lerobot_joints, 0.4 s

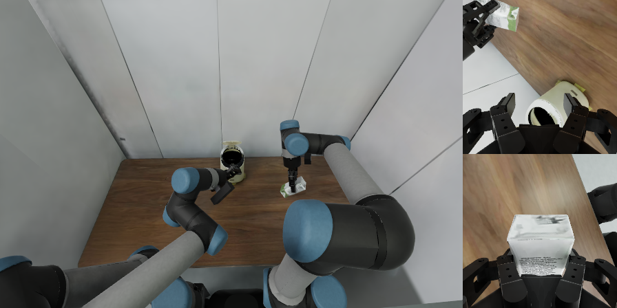R joints -189 -83 102 -81 -104 105, 407 -236 148, -48 -17 -86, -84 39 39, 55. L joints -223 -114 138 -160 -94 107, 397 45 239, 48 -54 -69, -28 65 -70, 64. Camera -63 73 926, 65 -3 -76, -3 -100 1
{"right_j1.pos": -188.7, "right_j2.pos": -83.0, "right_j3.pos": 101.7, "right_j4.pos": -81.0, "right_j5.pos": -103.9, "right_j6.pos": 105.3, "right_grip.pos": 65, "left_j1.pos": -222.7, "left_j2.pos": -114.1, "left_j3.pos": 138.1, "left_j4.pos": -160.2, "left_j5.pos": -94.0, "left_j6.pos": 107.2, "left_grip.pos": 75}

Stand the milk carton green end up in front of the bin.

{"right_j1.pos": -191.7, "right_j2.pos": -84.3, "right_j3.pos": 100.8, "right_j4.pos": -73.8, "right_j5.pos": -75.9, "right_j6.pos": 79.1, "right_grip.pos": 65, "left_j1.pos": -235.0, "left_j2.pos": -131.5, "left_j3.pos": 146.4, "left_j4.pos": -154.9, "left_j5.pos": -81.4, "left_j6.pos": 81.3, "left_grip.pos": 75}
